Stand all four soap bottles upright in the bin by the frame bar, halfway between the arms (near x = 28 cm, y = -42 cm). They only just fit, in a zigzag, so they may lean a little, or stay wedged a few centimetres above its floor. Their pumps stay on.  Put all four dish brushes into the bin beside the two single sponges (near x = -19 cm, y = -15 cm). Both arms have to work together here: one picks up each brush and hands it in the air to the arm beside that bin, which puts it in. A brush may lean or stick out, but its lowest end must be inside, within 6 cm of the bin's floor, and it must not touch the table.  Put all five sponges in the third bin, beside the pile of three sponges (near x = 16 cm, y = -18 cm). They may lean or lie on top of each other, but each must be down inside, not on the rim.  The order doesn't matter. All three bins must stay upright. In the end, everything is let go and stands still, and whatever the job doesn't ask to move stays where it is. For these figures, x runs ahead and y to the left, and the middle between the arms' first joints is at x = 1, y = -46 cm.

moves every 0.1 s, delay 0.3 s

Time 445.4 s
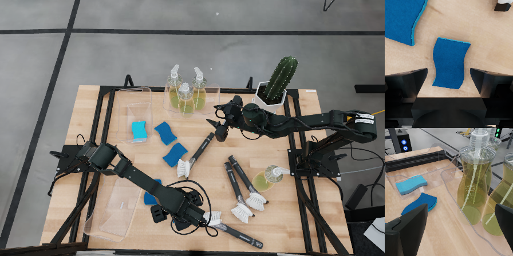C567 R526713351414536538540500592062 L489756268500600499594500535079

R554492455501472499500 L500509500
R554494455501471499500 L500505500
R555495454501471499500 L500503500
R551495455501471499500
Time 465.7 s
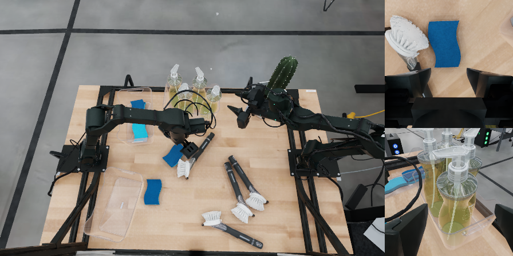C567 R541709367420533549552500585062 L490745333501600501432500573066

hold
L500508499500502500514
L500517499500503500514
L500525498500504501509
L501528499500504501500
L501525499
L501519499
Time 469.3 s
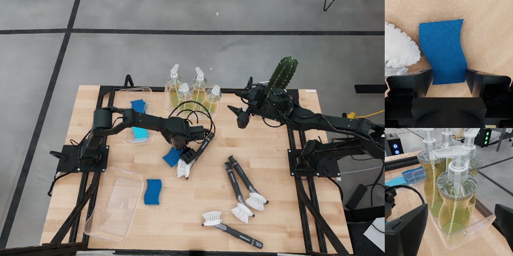C567 R541709367420533549552500585062 L490760332501600501436500577055

L481450522497482502490
L476447526496480503490
L470454528497480502490
L466460529498481502490
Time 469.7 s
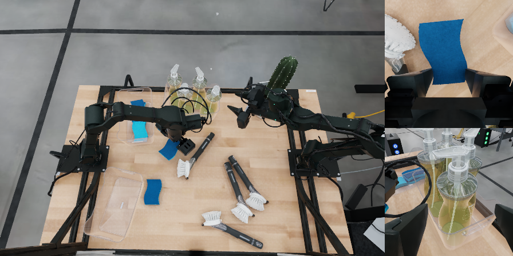C567 R541709367420533549552500585062 L484745339498600498426500567055

L457475529499481501490
L449487530500482500490
L444501528501482499490
L444508526502482498490
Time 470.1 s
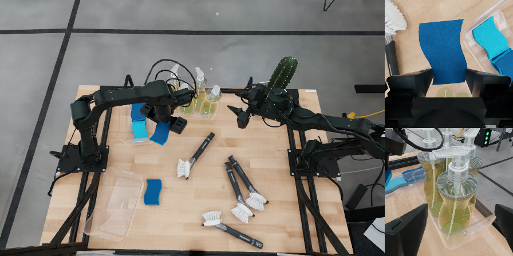C567 R541709367420533549552500585062 L470729351497600494410499544055

L451519518503484499490
L460526511504485499490
L475537504504489500490
L487543502504492500490
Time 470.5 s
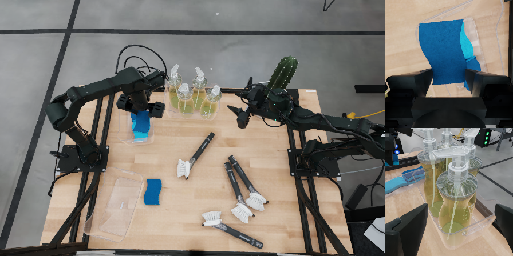C567 R541709367420533549552500585062 L451730361500600496403501522055

L497540500502497499490
L500534501
L501525501
L501519501
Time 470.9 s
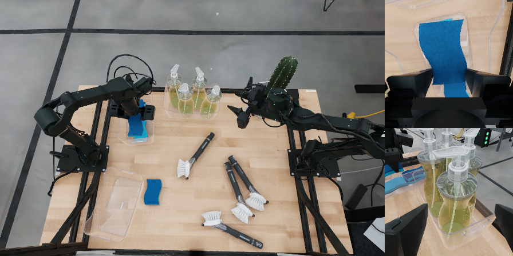C567 R541709367420533549552500585062 L441745362500600501400500509055

L501509501
L500503500
hold
hold
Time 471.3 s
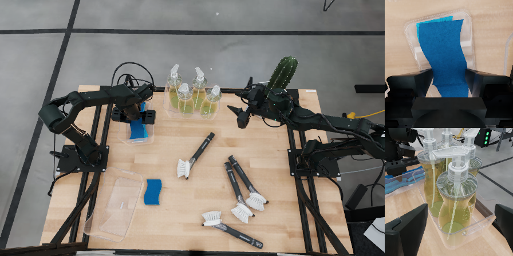C567 R541709367420533549552500585062 L441754362501600501400500508055

hold
R502503495498501499486 L501500500500500500514
R503505492496502497486 L500500500500500501512
R504507486494502495491 L500489500500500500510
R505508483493502494500 L500478501
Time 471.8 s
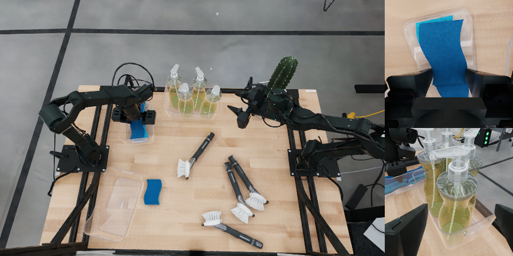C567 R541709366420533549552500585057 L441755362501600501400501508056

R506509477491503493500 L501465497500503500500
R507511474490504492500 L501458494499507501500
R508512470488505491500 L507457479497517503500
R509514467487505489500 L511461463495525505500
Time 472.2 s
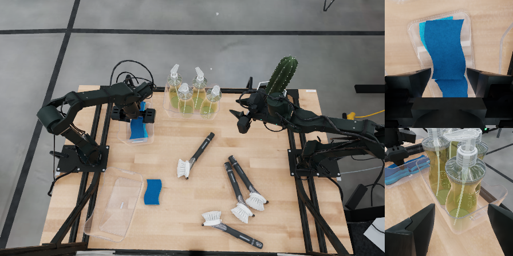C567 R543711360424543549555503584049 L441749362501600501400501509066

R509514465487505488500 L515471448494529506500
R509515465487505488500 L517478442494530506500
R509515465487506489500 L519491438494530506500
R509515464487505489500 L519500437494530507500
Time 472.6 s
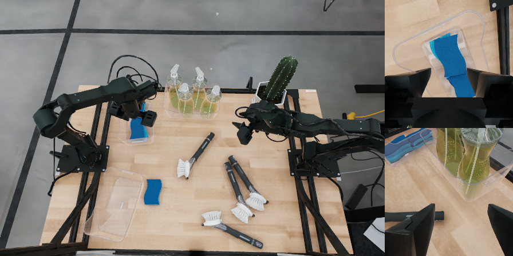C567 R547717346436563544562508578049 L445732349494600496408496539066

R510514464487505488500 L519510438494529507500
R510515465487505488500 L519516439494529506500
R510515465487506488500 L519522440495529506500
R509515464487506488500 L519524441495530506500
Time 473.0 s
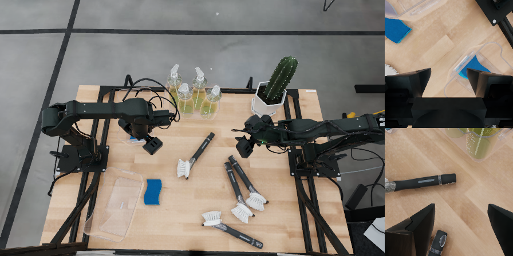C567 R551723331451579536569511571049 L454732324482598492433494574066

R509515464487505488500 L517527443495530506500
R510515464487505488500 L515529445494530506500
R510516464487505487500 L510531456495526505500
R509516464487505487500 L506532466496523504500
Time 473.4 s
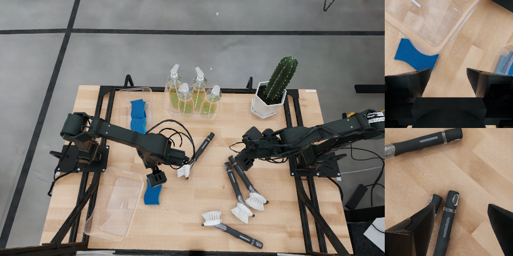C567 R555728317468591525577510564049 L461742300470595495469495595066

R508516468488505488500 L502529482498514502500
R508517471488505489500 L501525492499507500500
R506516476490505490500 L506517499
R506517478491504491500 L510512499
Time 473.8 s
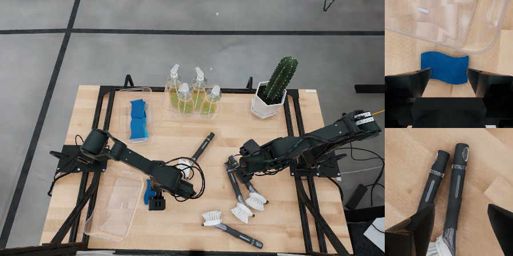C567 R559734304483598512582507557049 L464753286464593499498500600066

R504516484492503493500 L516504500
R503516489493503493500 L520501500
R502513494495502495500 L521500499
R502511496497502496500 L520500500
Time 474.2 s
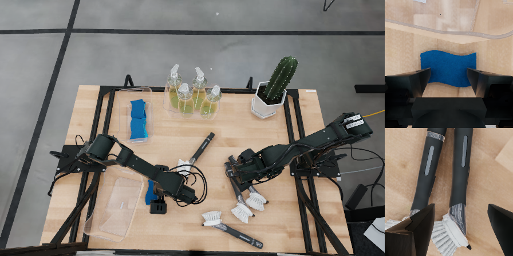C567 R561740295497600500586503551049 L466759285463593500501501600066

R501507498 L512491500
R500504499 L506484501
R500502500 L501482498497512496500
L498482495495524493500
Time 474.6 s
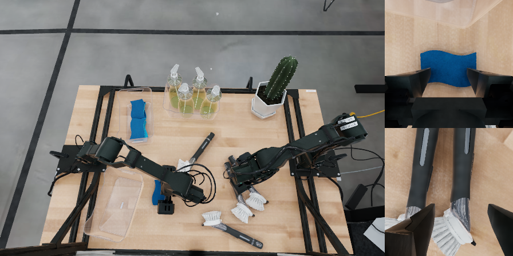C567 R562745292503600493587501549049 L473759284464593500501501600066

L496486489492536489500
L495488484491542487500
L493491482491545486500
L494491480490545486500
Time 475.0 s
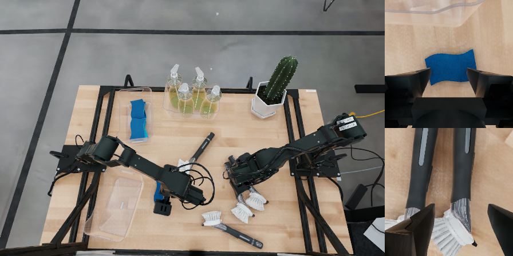C567 R562746292503600493588500548049 L473752283470595502523505597066

L494492481491544487500
L494491481491543486500
L494493483492537488500
L496494486493531490500
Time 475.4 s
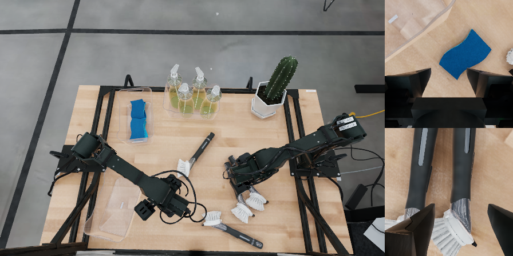C567 R562746292504600493588500548049 L470747275491600500581507559066

L498495490495522493500
L497496492497516495500
L498499497499508498500
hold
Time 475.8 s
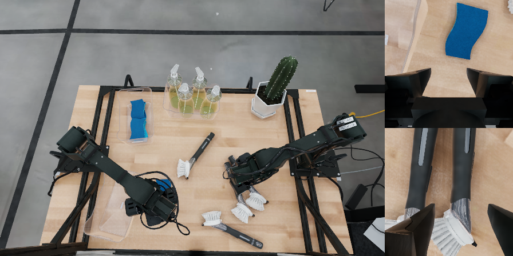C567 R562746292504600493588500548049 L467745269503600491598499517066

hold
hold
hold
hold
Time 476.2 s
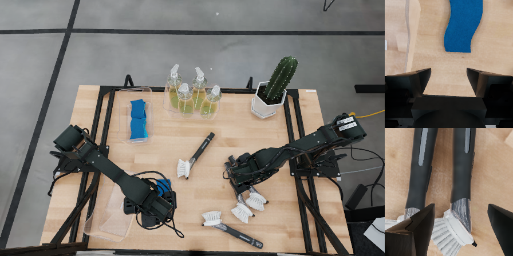C567 R562746292504600493588500548049 L467745269504599490599497511066

R501507500 L503506505502500504514
R502515499 L507512512504500509514
R503524499 L510520517506499512509
R502529498 L510526518507499514500
R501527499 L507526512504499509500
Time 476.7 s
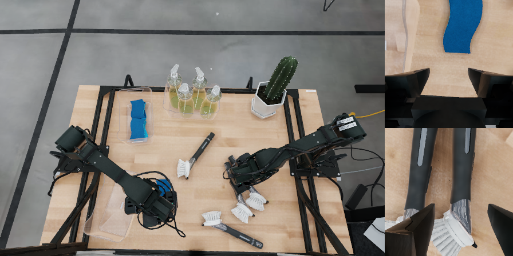C567 R562748292503600493588500548049 L469747271499600492599502511078

R501522498 L503522505502500504500
R501517498 L500518500
R500514499 L500515500
R500508500 L500509500
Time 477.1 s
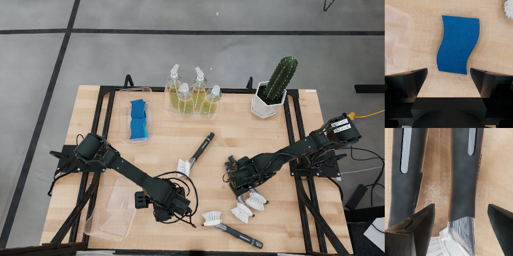C567 R563757292503600493588500548049 L471755276486599498598514513079

R501503500 L500503500
hold
hold
hold
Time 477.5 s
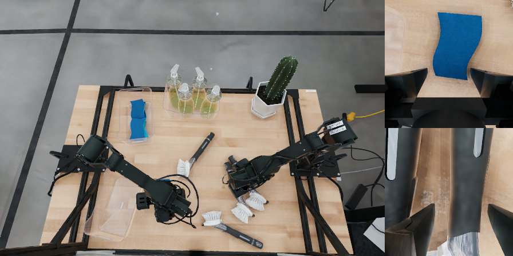C567 R563762291503600493588500548049 L471760275486599498598514512079

R501501500500499499460 L500501501500500501460
R500500501500499500460 L501500501500500500460
R499500500500500500465 L501500500500500500460
R500500500500500500473 L500500500500500500460
R499499500500500500473 L500500500500500500460
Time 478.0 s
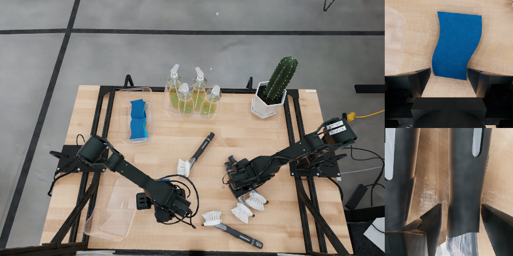C567 R564762291504600493588500548032 L471760275486599498598514512060

R499499500500500500473 L500500500500500500460
hold
hold
hold
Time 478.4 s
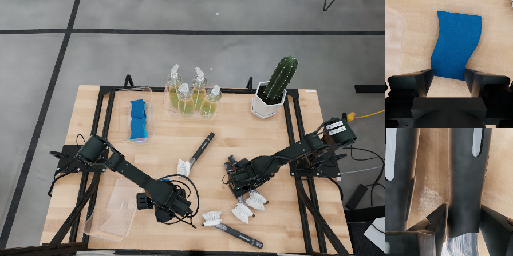C567 R564762291504600493587499548028 L471760275486599498598514512054

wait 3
R500492504 L500488500
R501484509 L500477501
R495473512504496503490 L498464515500498500490
R493467514509491505490 L497457529500496501490
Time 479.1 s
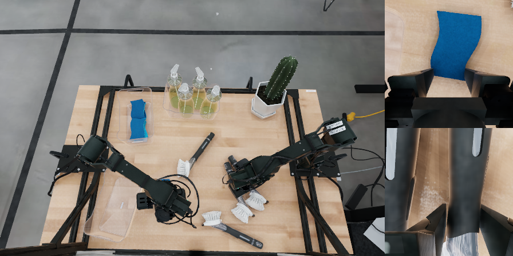C567 R563761292503600493588500548028 L471759275486599498598514512054

R479465510515485510490 L495456544500496501490
R466467505519481512490 L492459553500496500490
R454468499522478514490 L486465558500496500490
R450469496524477514490 L482468559500496500490
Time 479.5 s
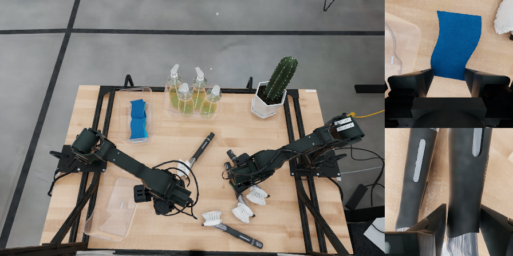C567 R561751296500600501583500555028 L471745283485599497598515516054

R448470493524477514490 L476474559500496501490
R446469493524477514490 L472478560499496500490
R446469494524477514490 L468488560497496500490
R447469493524477514490 L468494561496497499490
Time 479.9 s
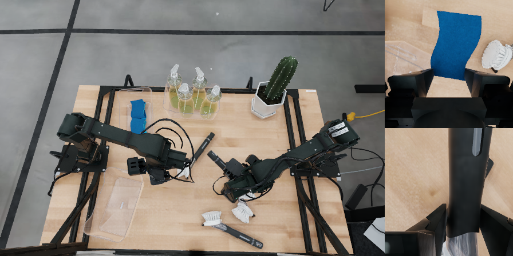C567 R543739295477594527562493578028 L465730306486599496596515522053

R453472493521480512490 L468505556495497499490
R458475493519482511490 L469512552495496499490
R467481495515486508490 L474526536495496500490
R474485497512490507490 L481537524495497499490
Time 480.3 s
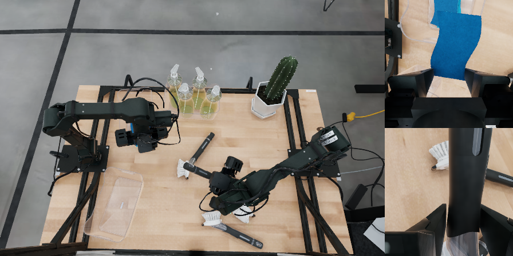C567 R518726292446573542534473590028 L451726333486599490595516527053

R484491497507493504490 L489540511496498499490
R491495498504496502490 L496536505
R497498500 L499528501
L501521500
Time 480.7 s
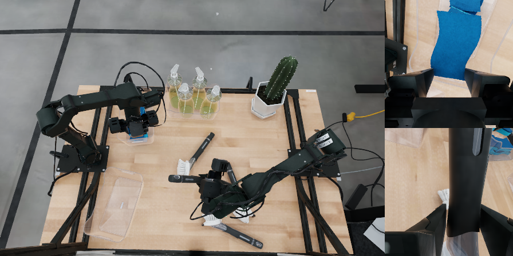C567 R507720291432560543522461589028 L442738345488598483594516530053

L500511500
L500503500
hold
hold
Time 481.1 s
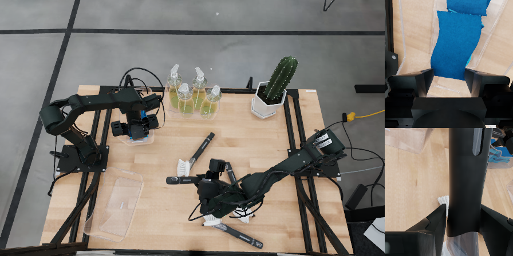C567 R506720291432560543521460589028 L442746345489598482594516530053

hold
hold
hold
hold
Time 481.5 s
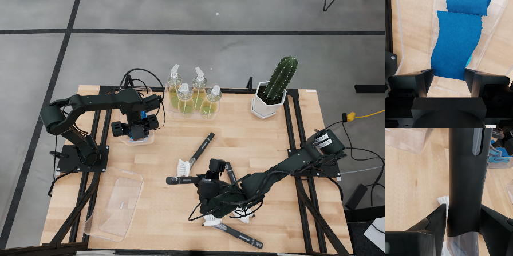C567 R506720291432560543521460589028 L442747345489598482594516530053

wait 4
L500501500499500500514
L500501500500500500514
L501500500500500500512
hold
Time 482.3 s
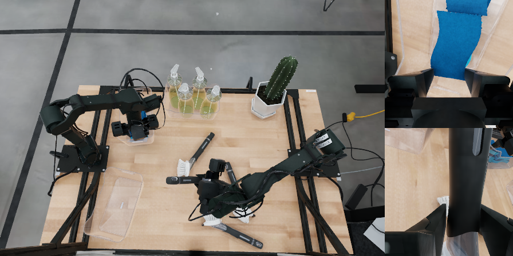C567 R506720291432560543521460589028 L442747345489598482594516530054

hold
hold
hold
L499489500
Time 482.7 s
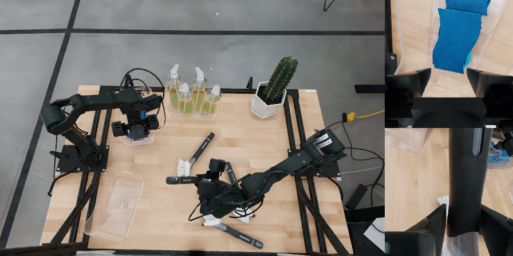C567 R506720291432560543521460589028 L442747345489598482594516530066

L500479500
L507466494495504494500
L515458489489509488500
L529458478484514483500
L539461469483516480500
L546466463482515479500
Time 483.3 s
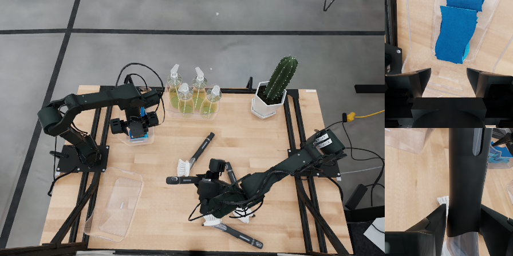C567 R506720291432560543521460589028 L445735343495597475596511524066

L547469461482515480500
L547471460482515480500
L547472460482514480500
L547474459482514480500
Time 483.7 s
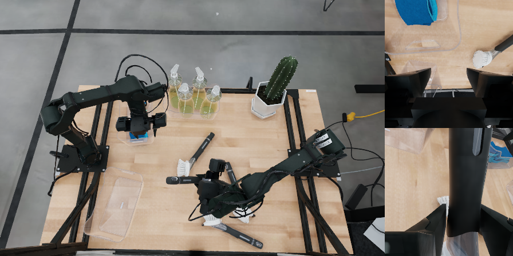C567 R506720291432560543521460589028 L462721330513587452599487504066

L548474458482514480500
L546475457482515479500
L545477456482515479500
L539485455483514480500
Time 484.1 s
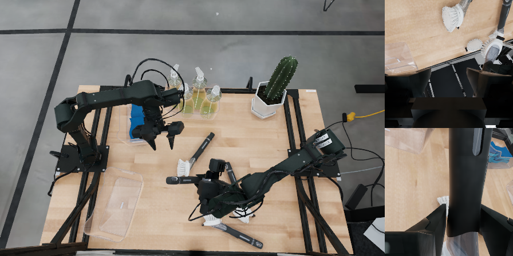C567 R506720291432560543521460589028 L481712314522566428591460491066

L532491455484513482500
L520500462490508489500
L511507469496503496500
L505508479
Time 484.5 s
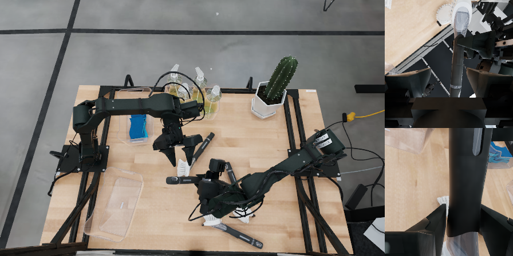C567 R506720291432560543521460589028 L497706296522541411574434488066

L504506483
L502503492
L501502498
hold
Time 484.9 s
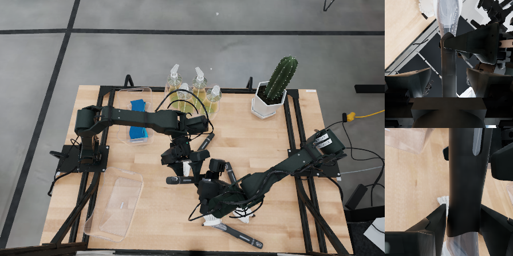C567 R506720291432560543521460589028 L501709287521537409572431489066

hold
hold
hold
R501502499
